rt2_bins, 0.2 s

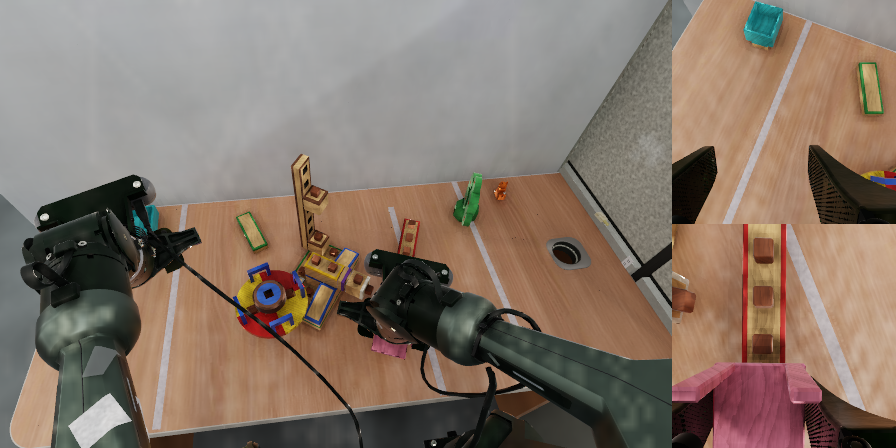R 191 -80 70, 24 -9 -97, -35 -94 0, 51. L 265 268 200, 48 21 -85, 40 -92 0, 58. Camera -31 33 657, 59 -6 -80, -10 -100 0

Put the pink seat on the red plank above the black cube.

0 127 128 126 128 128 128 229 128 128 128 128 128 128 103
